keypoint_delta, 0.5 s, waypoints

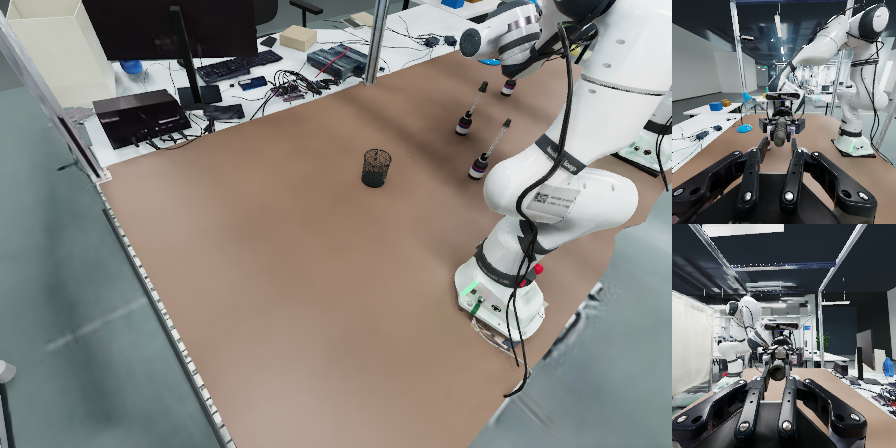R 677 400 1185, -75 -17 -64, -65 0 76, 27. L 642 394 1154, 75 18 64, 65 -1 -76, 41. Camera 755, 6 76 65, 100 -8 0

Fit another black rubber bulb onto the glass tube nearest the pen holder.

R500500500482500521518500479 L512503511497500503503500496
